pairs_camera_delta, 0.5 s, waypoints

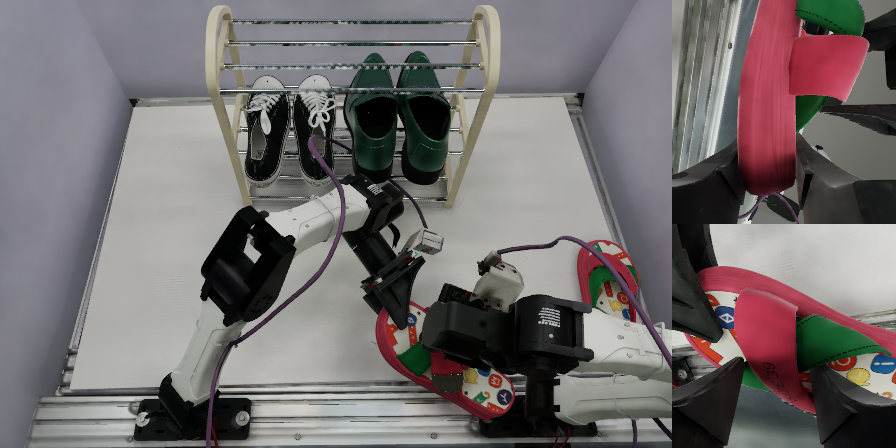R 168 183 789, -16 -2 99, 92 37 16, 56. L 107 163 837, 58 81 -7, 26 -26 -93, 31. Camera 952, -1 -50 -87

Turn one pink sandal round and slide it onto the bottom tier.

R: position x=-12 y=+2 z=+8 rotation rx=-1.6 ry=-8.1 rz=-14.5 grip=-40 | L: position x=-9 y=+8 z=+6 rotation rx=+0.0 ry=-6.4 rz=-13.7 grip=-31
